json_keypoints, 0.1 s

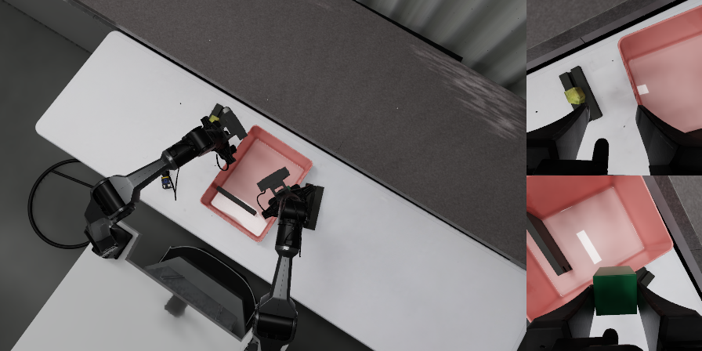R 414 -98 179, 26 18 -95, 89 -43 16, 47. L 464 157 151, 38 0 -92, -38 -91 -15, 59. Camera 251 -132 1303, 15 11 -98, 56 -83 0
{"right": {"points": [382.4, -119.3, 293.3, 384.0, -83.3, 174.0, 443.4, -112.5, 184.9]}, "left": {"points": [417.8, 157.2, 261.5, 448.8, 120.6, 144.6, 478.9, 192.8, 156.8]}}

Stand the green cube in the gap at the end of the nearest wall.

{"right": {"points": [350.5, -86.3, 273.3, 341.8, -57.3, 154.0, 395.2, -68.5, 160.0]}, "left": {"points": [442.9, 204.4, 238.3, 495.4, 172.2, 127.8, 495.1, 251.9, 133.4]}}
